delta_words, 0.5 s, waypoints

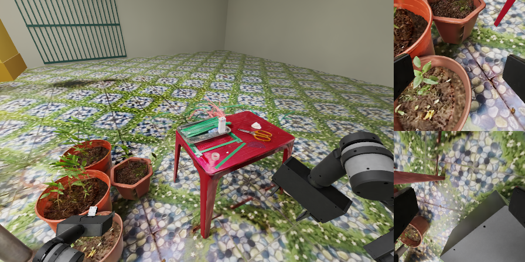R 282 487 317, -6 97 24, 62 22 -75, 86. L -418 729 421, -5 67 74, 100 4 3, 86. Base. Head 0 34. Camera 609, 0 56 83, 100 0 0

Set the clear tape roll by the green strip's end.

R tipaway 0 L tipaway 0 B521487525
